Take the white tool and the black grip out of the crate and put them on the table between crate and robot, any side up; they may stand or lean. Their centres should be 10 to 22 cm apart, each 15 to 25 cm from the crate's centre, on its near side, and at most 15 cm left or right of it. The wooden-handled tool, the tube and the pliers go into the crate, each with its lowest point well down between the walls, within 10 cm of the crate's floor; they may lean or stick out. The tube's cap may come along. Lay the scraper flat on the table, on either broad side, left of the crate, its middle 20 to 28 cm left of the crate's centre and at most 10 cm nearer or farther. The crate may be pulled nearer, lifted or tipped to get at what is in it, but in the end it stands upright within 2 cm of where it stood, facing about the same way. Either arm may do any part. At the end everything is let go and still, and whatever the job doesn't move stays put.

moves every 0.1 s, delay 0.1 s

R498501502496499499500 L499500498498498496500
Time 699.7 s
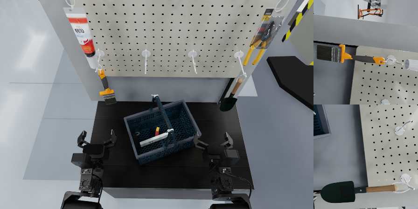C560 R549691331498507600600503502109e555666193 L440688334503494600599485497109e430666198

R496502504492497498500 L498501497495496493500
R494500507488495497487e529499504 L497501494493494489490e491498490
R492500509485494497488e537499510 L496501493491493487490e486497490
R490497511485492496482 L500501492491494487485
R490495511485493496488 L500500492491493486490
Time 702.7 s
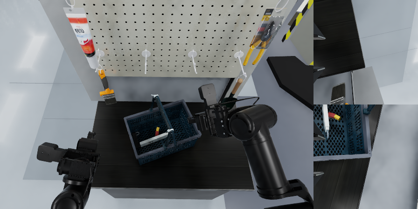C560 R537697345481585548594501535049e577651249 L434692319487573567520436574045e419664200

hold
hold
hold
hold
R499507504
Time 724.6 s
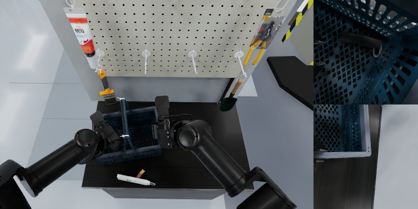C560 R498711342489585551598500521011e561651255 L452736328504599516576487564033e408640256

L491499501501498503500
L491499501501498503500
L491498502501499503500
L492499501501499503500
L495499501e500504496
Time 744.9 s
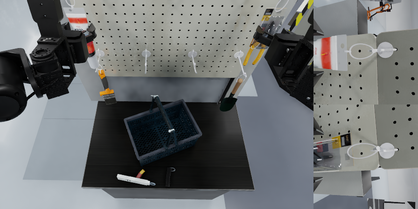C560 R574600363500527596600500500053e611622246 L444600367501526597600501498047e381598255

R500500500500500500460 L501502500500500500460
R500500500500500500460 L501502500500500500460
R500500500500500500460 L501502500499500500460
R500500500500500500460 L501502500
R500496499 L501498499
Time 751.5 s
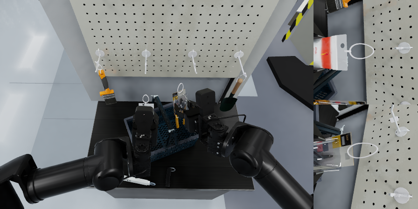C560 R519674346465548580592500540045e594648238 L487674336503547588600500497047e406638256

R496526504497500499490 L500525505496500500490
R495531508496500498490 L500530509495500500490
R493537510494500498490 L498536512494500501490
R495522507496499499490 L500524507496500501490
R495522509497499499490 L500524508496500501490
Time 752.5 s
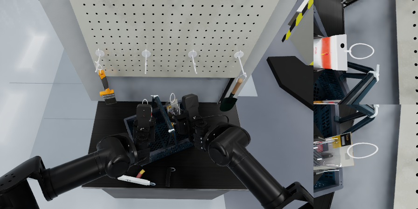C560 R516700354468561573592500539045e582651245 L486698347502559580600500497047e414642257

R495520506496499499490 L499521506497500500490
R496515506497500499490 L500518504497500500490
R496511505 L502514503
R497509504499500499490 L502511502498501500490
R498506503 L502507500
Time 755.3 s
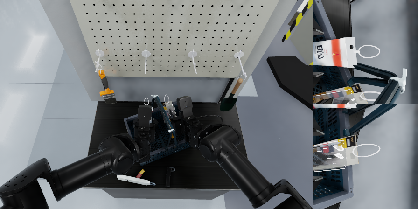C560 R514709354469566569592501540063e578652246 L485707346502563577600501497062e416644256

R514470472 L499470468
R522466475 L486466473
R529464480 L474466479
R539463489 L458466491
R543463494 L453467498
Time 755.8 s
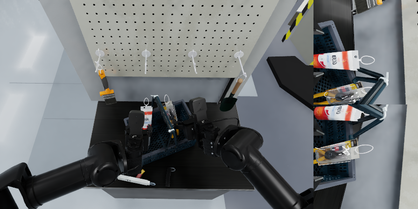C560 R525692343469566568591502540063e592648239 L476692334503564577600500496062e402640251

R541468498 L461474507505499500500
R535473498 L474481511508498500500e485496488
R530476497 L482488510508498500500e492501489
R519485499 L488494505504498500500
R521486501501500500500 L491495506507498500500
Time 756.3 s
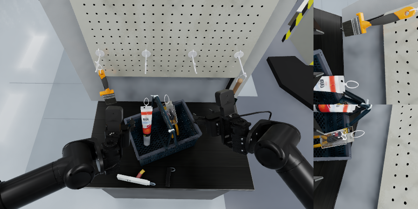C560 R542679342470565569592500539063e604640234 L462684337500557582600501499062e391636245

R525484499 L491493509512498500500
R533480501502502499500e515488490 L490497507512497500500
R528483502508506501500e510497479 L487497509513496501500
R524487502513510503500 L486494514516496501500
R524494499513511503500 L486495517518496501496
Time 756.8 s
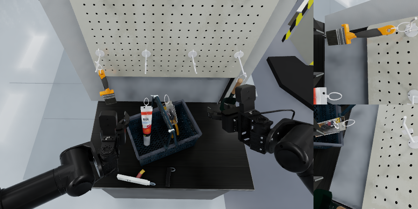C560 R554670343473556578594499533063e609638227 L456678343494533594600502505062e392639243

R524495499513511502500 L486496517518496501500
R524495501514511502500 L486497517517496501495
R523496501514511503500 L486496518517496501500
R513501499507506502500 L492499511510497500500
R513501500505505502494 L492499510509497500500
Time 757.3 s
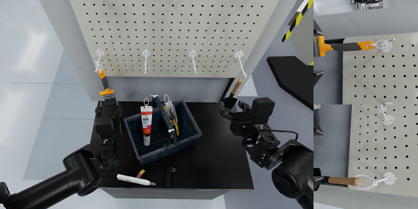C560 R564667344486536592599497516063e609641215 L450676351488506599599502512057e398644242

R516495503509507502494 L492493512512497500500
R516498502509507502500 L491496512511497501500
R509502500504504502500 L495498508506499500500
R508501501503504501500 L498500503
R509497502504504501500
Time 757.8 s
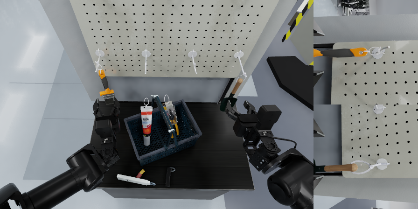C560 R570664346494524597600498507058e607645211 L447674355485492598599500515057e404647243

R508499501504504501500
R508499501505504501500
R508499501504503501500
R508500501504503501500
R506500501503503501500
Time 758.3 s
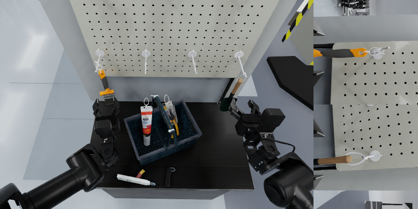C560 R574662346499516599600499501058e604647210 L447674355485492598599500515057e404648243

R503502501
hold
hold
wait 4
R500501508 L499499509500499500500
R501502517 L497499517500498500500
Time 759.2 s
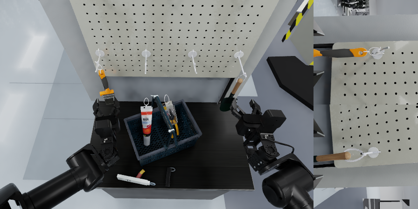C560 R575663347501515599600500499058e602648212 L447674356485492598599500515057e405648244

R501502527 L496496528500497500500
R501502534 L494495534500496500500
R500501531 L495494531500496500500
R500501526 L496495526
R500501520 L497496520
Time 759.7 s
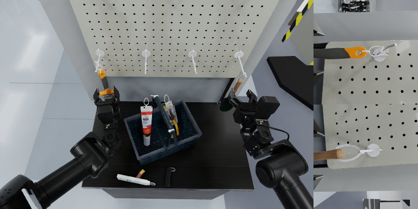C560 R575665361501515599600500499058e598651221 L445673370480492598598500520057e413647250

R500501517 L496496517
R500500510500499500460 L497497510501499500460
R500500504500499500460 L498498504501499500460
R500501500500500500460 L500499501500500500460
R500501500500500500471 L500498501500500500471
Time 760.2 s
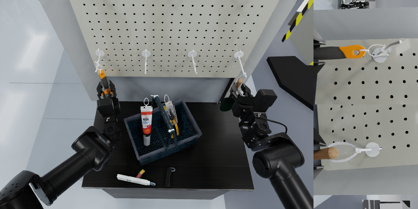C560 R575665365500515599600500500018e596651226 L444673374479492597598500521021e416647253

R500500500500500500483 L500498501500500500480
R500500500500500500484 L499498501500500500480
R500500500500500500484 L499499500500500500480
hold
R500496499 L500496500
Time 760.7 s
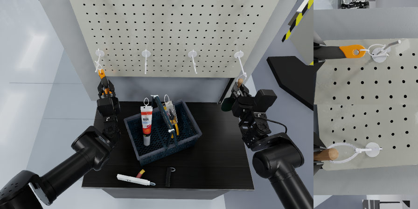C560 R575665365500515599600500500018e596651226 L444672374479492597598500521021e415647253

R500493499 L500493499
R500488495 L500491492
R501486490 L500492485
R501488481 L500494480
R501492473 L501496478
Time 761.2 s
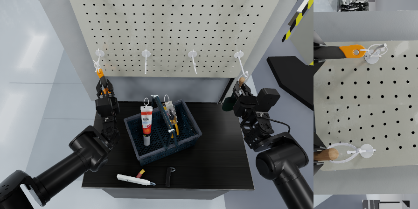C560 R575660362500515599600501500018e599650222 L444668369479491597598500521021e410646250

R500497468 L501497476e483503484
R500499469 L501498477e486503484
R499500472 L499500479
R500500483e502500484 L499500488
R500500494e498502493 L500500489
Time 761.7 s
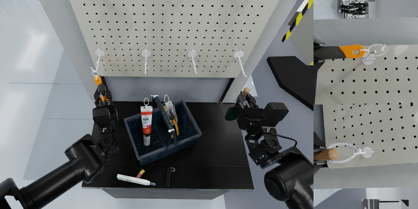C560 R575659349500515599600500500018e604647212 L444666360479492597598500521021e403646245

L500501486
L500502485
L500502488
L500502490
L500502491
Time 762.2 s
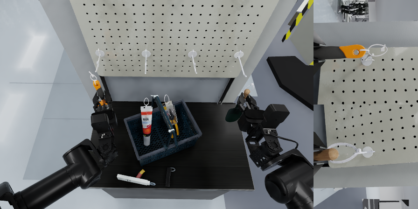C560 R575659349500515599600500500018e603648211 L444665355479491597598500521021e400646242

L500502491
L500501491
L500501492
L500502495
L500502498
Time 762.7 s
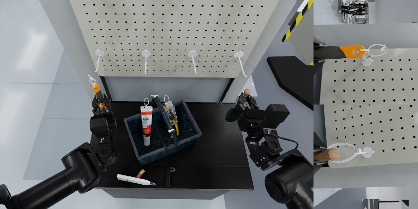C560 R575659348500515599600500500018e603648211 L444665352479492597598500521021e398645241

L500502499
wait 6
R487498499498497499490 L500507496495501500490
R474497498497495499490 L499514493491502500490
R465493499497493500490 L499517491489503499490
R462492499497492500490 L499518490488504499490
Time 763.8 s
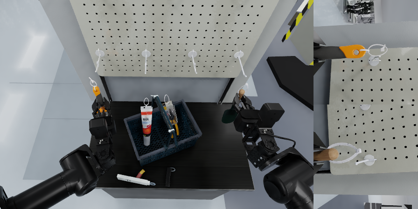C560 R567659348494519598600500506018e603647213 L443671349481502598598501519021e395644239

R464491499497492499490 L499517490488504499490
R464491499497492499490 L499517490488504499490
R463491499497492499490 L500517490488504499490
R464491500497493499490 L499516490488503499490
R464491500497493500490 L499516490488503499490
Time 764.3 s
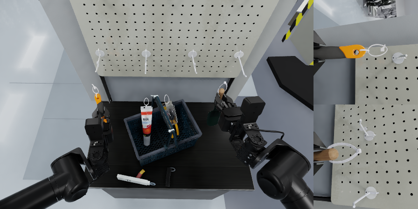C560 R549656346482526595598499519018e603647219 L442681344487525596599503512021e389640236

R462491499498492500490 L499516491488504498490
R463491499498492500490 L498514492489504498490
R463493499497492500490 L498514493489503499490
R463492500497492499490 L499514494489503499490
R463493500497492499490 L500513494489503499490
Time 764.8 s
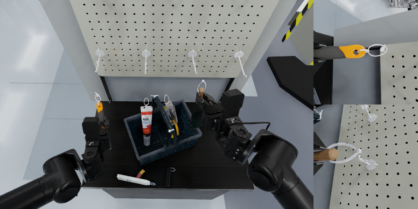C560 R530654345469532590595499533018e598649228 L442691338494546589600502506021e385636235

R468504502497493500490e484506516 L499514495488504499490
R472518504497495500490 L500516496488504498490
R478523503496497499490 L498512498490503499490e499498501
R487527503497498499490 L499517498490502500490
R495531506498499499490 L500523497488501499490
